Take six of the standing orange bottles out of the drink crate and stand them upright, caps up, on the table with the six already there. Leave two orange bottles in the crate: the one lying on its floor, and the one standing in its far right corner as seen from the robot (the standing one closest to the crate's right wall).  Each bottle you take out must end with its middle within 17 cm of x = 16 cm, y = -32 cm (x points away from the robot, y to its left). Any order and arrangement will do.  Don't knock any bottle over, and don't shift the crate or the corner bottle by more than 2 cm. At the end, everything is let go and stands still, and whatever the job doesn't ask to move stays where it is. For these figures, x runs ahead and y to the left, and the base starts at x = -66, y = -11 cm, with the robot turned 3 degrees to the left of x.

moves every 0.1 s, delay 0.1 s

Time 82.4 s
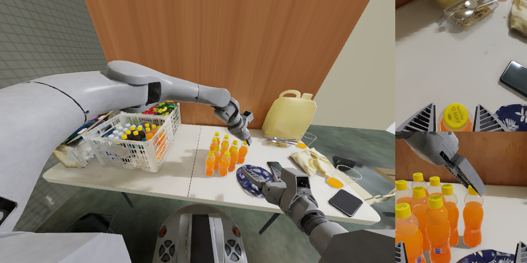C533 R567600343502542591600498499119e550560176 L573607390553577534559495419045e460503324 E500533

L481464497
L475468500
L469475503501498500500
L466479504501496500500
L464484505500495500500
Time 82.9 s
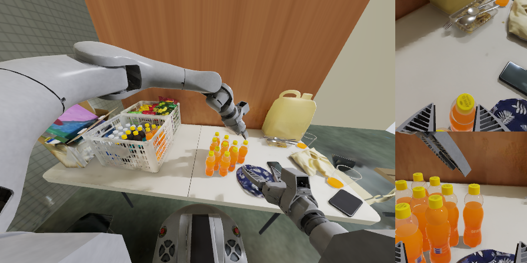C533 R567600343502542591600498499119e550560176 L562594389553577535560496420045e448495323 E500533

L464486506500496500500
L463489507500495500500e466499496
L462491507500495500500e466501495
L461497505499495500500
L461497506499494500500
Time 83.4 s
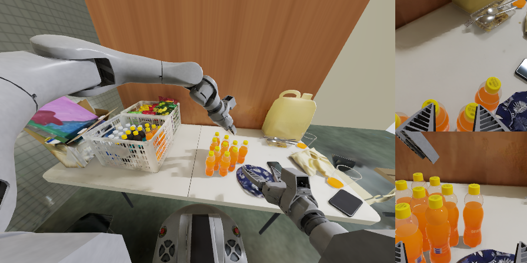C533 R567600343502542591600498499119e550560176 L545589391550577539566496425045e433493321 E500533

L461496507499493500500
L461495507500494500500
L461495507500494500500
L461495507500493500500
L461496507499493500500
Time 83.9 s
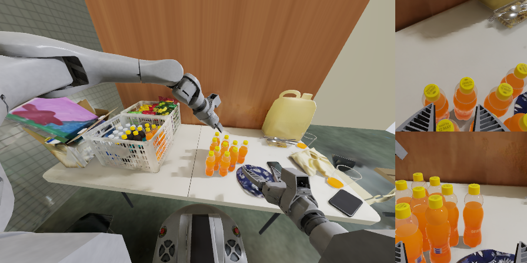C533 R567600343502542591600498499119e550560176 L524587395545577545574496432045e419493316 E500533

L462496507499493500500e474505488
L462495507500493500500e475506488
L462498504499493499500
L462498504499492499500
L461497506500492500500
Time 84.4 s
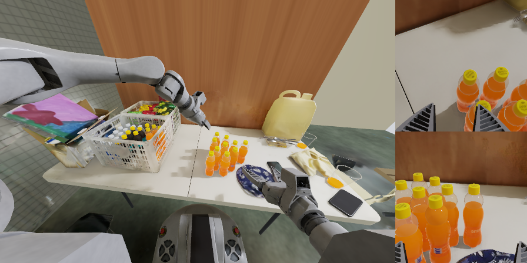C533 R567600343502542591600498499119e550560176 L506585398540577549581495442045e407494310 E500533

L462495506500493500500
L462495506499493500500
L462496506499492500500
L462496506500492500500
L463496505500492500500
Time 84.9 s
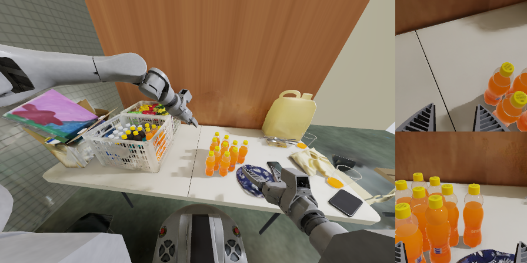C533 R567600343502542591600498499119e550560176 L490584401534577553587496451045e400495304 E500533

L463495505500493500500
L463495505500493500500
L462496506500493500500e485507486
L462496506499493500500e486508486
L461499505499492499500
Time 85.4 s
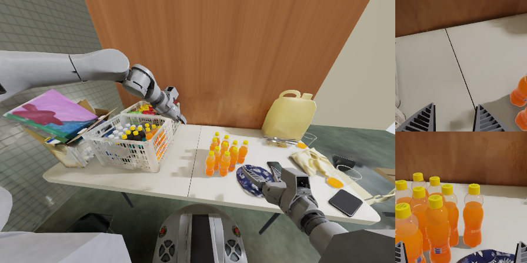C533 R567600343502542591600498499119e550560176 L470581404527577558593496462045e392496296 E500533

L461499505499492499500
L463497505499493500500
L463496505500494500500
L463495506500493499500
L461495506500493500500
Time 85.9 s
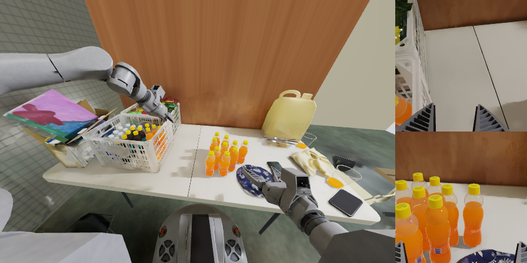C533 R567600343502542591600498499119e550560176 L453580406521577560596495473045e388498291 E500533

L462495506500494500500
L462495506500494500500
L462495507500494500500
L462495507500495500500
L462495506500495500500
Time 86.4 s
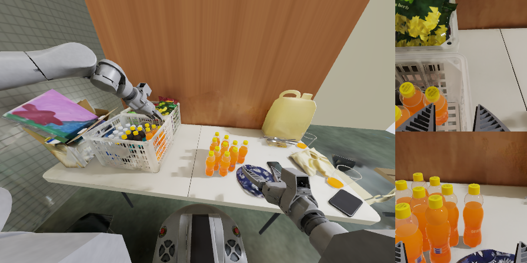C533 R567600343502542591600498499119e550560176 L435579409515578561598495482045e385499286 E500533

L462496507500495500500
L463496508501496500500
L464502509501496500500
L466508510500496500500
L480508505
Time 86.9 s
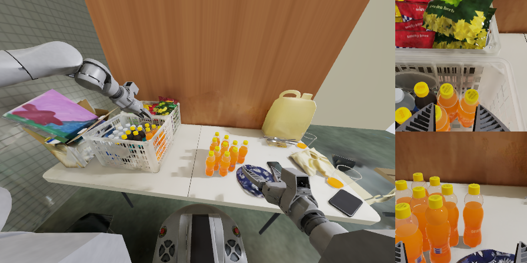C533 R567600343502542591600498499119e550560176 L417578413510577563599496489045e383500283 E500533

L487514504
L489519506
L488520507
L494512504
L497510503
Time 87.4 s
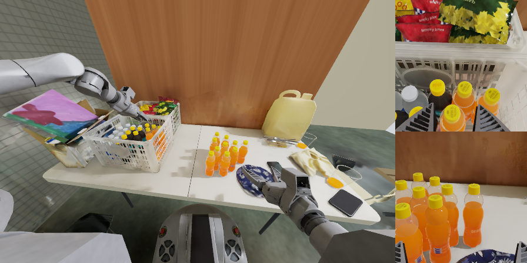C533 R567600343502542591600498499119e550560176 L410585416509577563599496491045e384501284 E500533

L499511503
L499512503
L499510503
L499508502
L500507502
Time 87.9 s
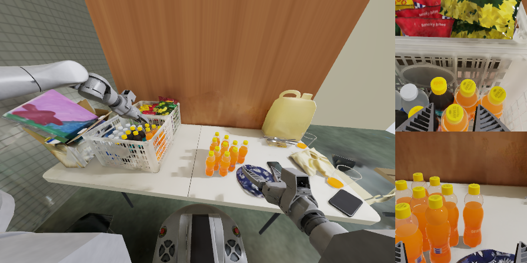C533 R567600343502542591600498499119e550560176 L409589417509577563599496491045e384503286 E500533

L500507502
L500507502
L499507501
L500505501
L500503501
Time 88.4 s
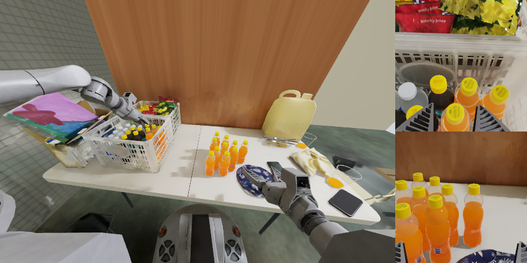C533 R567600343502542591600498499119e550560176 L409592418509577563599496491045e384504287 E500533

hold
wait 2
L500511503
L500520506
L501523506
L501513504
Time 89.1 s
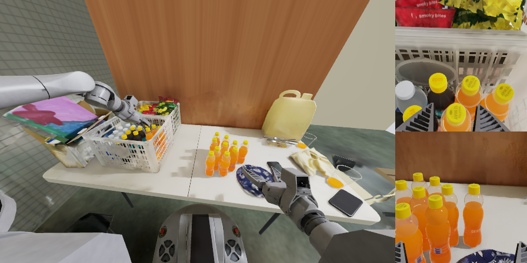C533 R567600343502542591600498499119e550560176 L409598420509577563599496491045e385505289 E500533

L501511503
L500511503
L500512502
L501509503
L501507502
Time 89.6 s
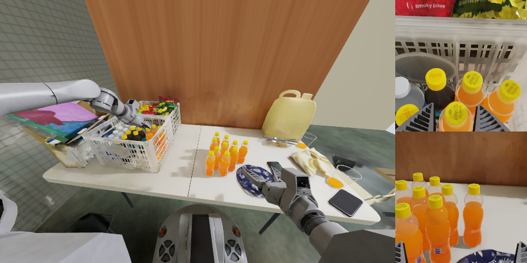C533 R567600343502542591600498499119e550560176 L409603422509577563599496491045e386507291 E500533

L500506502
L500506502
L500506502
L500506501
L500504501
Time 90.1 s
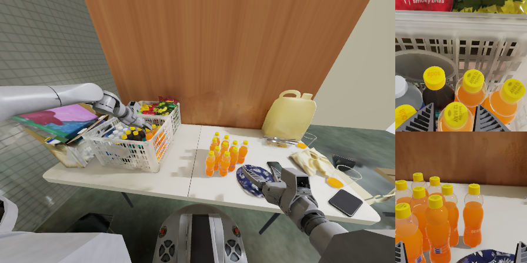C533 R567600343502542591600498499119e550560176 L409605423509577563599496491045e386508292 E500533

L500502500
hold
hold
hold
L500500500500500500460
L500500500500500500460
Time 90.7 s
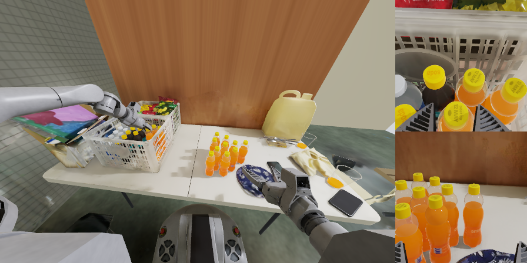C533 R567600343502542591600498499119e550560176 L409606423509577563599496491036e387508293 E500533

L500500500500500500473
L500500500500500499474
L500500500500500499474
L500500500500500500474
L500491499
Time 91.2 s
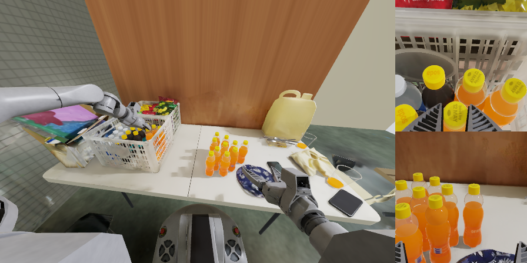C533 R567600343502542591600498499119e550560176 L409606423510577563599495491027e387508292 E500533

L500482498
L500460498
L501441499
L501432499
L501433498
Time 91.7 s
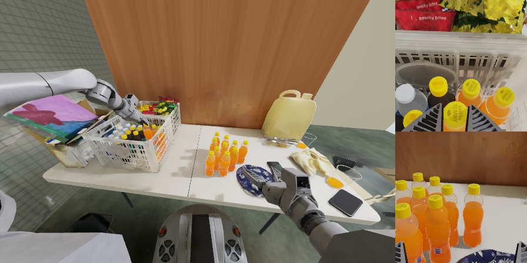C533 R567600343502542591600498499119e550560176 L409589420509578562599496491027e386502290 E500533

L503433498
L506433498
L512437497
L516441497
L520450497501502500490
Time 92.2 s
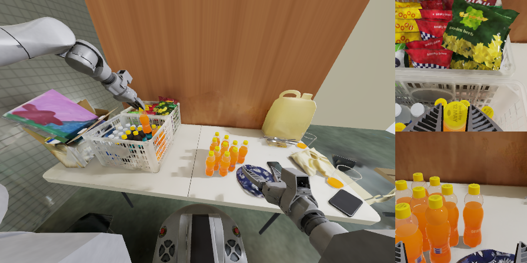C533 R567600343502542591600498499119e550560176 L411564419509578562600496491027e388493288 E500533

L522457497
L526465496501503499490
L529468497501503499490
L533475496501504500490
L536479496501504500490
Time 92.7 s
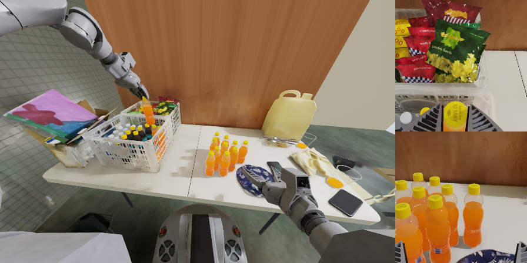C533 R567600343502542591600498499119e550560176 L422548417511578562599495488027e392486289 E500533

L538486495501505500490
L539489497501505499490
L540494496501505499490e509489502
L539496497501505500490e509489503
L541491497502506499490
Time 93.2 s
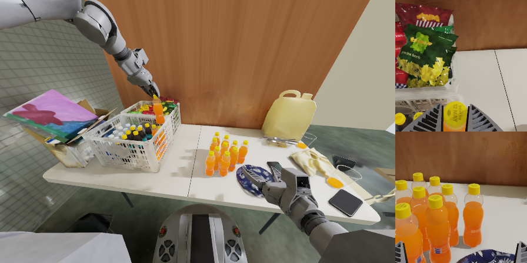C533 R567600343502542591600498499119e550560176 L440545415516578560598496480027e396482291 E500533

L541494497501507499490
L540497496500507499490
L541498496500506499490
L542498495500506499490
L542498495501507500490
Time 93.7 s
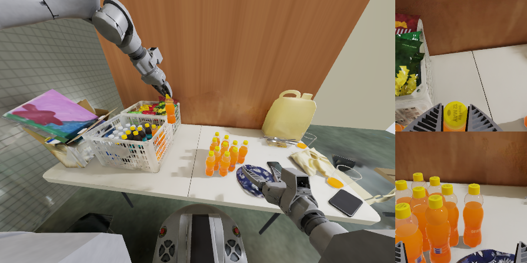C533 R567600343502542591600498499119e550560176 L458545414522578559595496470027e401479295 E500533

L541498496500507500490
L541499496500507499490
L541498496500507499490
L540499495500507499490
L539498496501507499490
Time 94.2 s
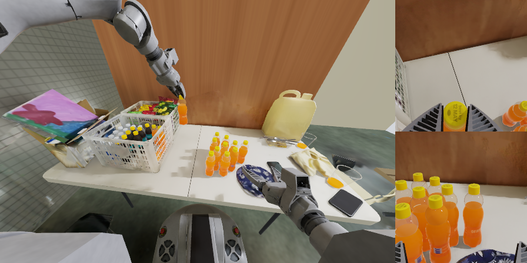C533 R567600343502542591600498499119e550560176 L479545411529578555591495459026e408477300 E500533

L539498497501507500490
L540499497500507500490
L540499496500507500490
L539500495500507500490
L539499495501507499490
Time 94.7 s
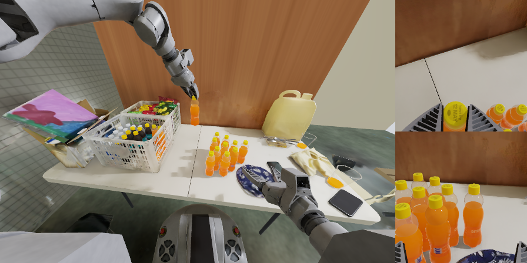C533 R567600343502542591600498499119e550560176 L495546410535578552586496450026e415476304 E500533

L539499496501507499490
L540499496500507499490e523495508
L540499496500507500490e526495507
L539497497501507500490
L540496496501506500490
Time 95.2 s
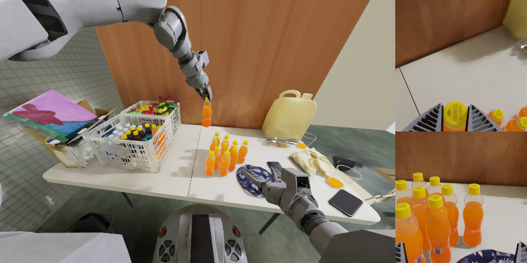C533 R567600343502542591600498499119e550560176 L514547409541578548580495440026e425475309 E500533

L540500495500506500490
L540500495500506500490
L540501494500506500490
L540502494500506500490
L540503494500506499490
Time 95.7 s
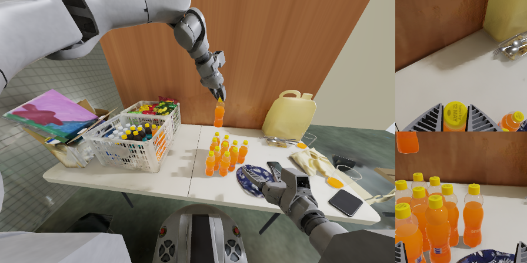C533 R567600343502542591600498499119e550560176 L534547408545578544573496432026e439475312 E500533

L539506494500505499490
L539507494500505499490
L538510495500505500490
L538512495500504500490
L535517495500503500490
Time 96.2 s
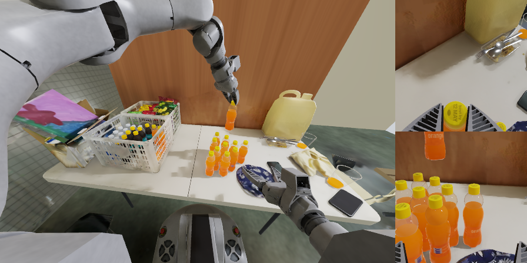C533 R567600343502542591600498499119e550560176 L549552406549578540568496427026e451478314 E500533

L533521495500503499490
L527526496
L523530496
L516533498
L512535497
